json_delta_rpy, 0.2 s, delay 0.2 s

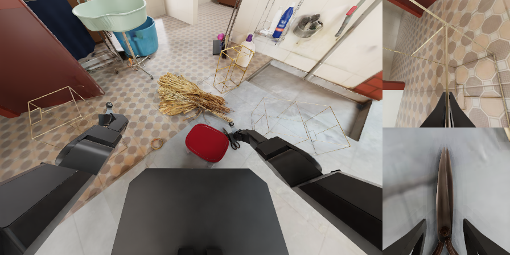R 570 -267 21, 37 18 -91, 44 -90 0, 45. L 588 591 204, 19 86 -47, 43 -50 -75, 4. Base. Camera 218 26 773, 50 1 -87, 0 -100 -1

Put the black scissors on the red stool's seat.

{"right": {"position": {"x": 0.5, "y": -0.2, "z": -1.3}, "rotation": {"roll": 0.1, "pitch": -0.2, "yaw": 0.1}, "grip": 0.46}, "left": {"grip": 0.00}}
